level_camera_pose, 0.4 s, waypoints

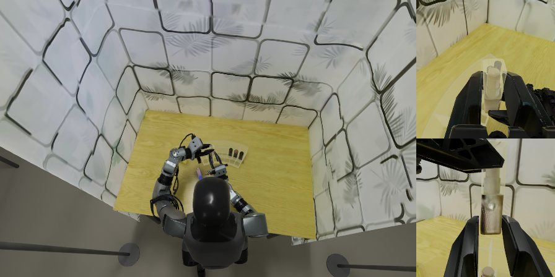R 5 1018 451, -35 -27 90, 93 -1 36, 20. L -1 962 457, 90 28 34, 36 -1 -93, 19. Camera 1177, -1 88 47, 100 2 0
R501755363465473590593499536020 L500741364590528534536499407019

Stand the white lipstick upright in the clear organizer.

R501755363465473590593499536035 L500741364589528535536499407012
